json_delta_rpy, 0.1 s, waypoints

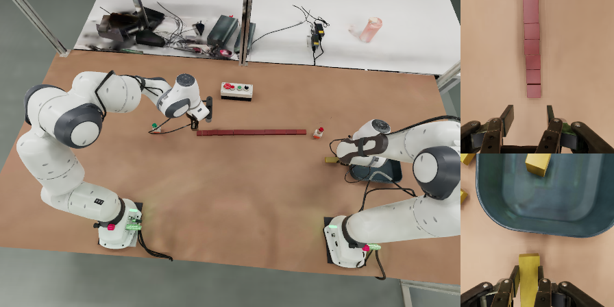R 352 -524 44, 0 1 -100, -100 -9 0, 28. L 460 217 96, 0 0 -100, -100 -9 0, 48. Camera -141 14 1178, 39 1 -92, 8 -100 2

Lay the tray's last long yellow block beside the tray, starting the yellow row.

{"right": {"position": {"x": 9.6, "y": -8.5, "z": -18.4}, "rotation": {"roll": -0.9, "pitch": 0.3, "yaw": 0.7}, "grip": 0.00}, "left": {"position": {"x": -0.1, "y": 0.4, "z": 0.6}, "rotation": {"roll": -0.1, "pitch": 0.1, "yaw": 0.8}}}
